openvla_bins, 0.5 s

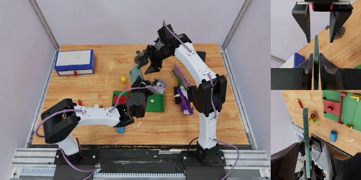R 34 -103 915, -66 28 70, 72 50 48, 44. L 25 -55 869, 21 -84 50, 72 48 50, 8. Camera 958, -2 -52 -85

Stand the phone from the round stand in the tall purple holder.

124 135 132 126 128 127 126 128 128 128 128 128 128 0
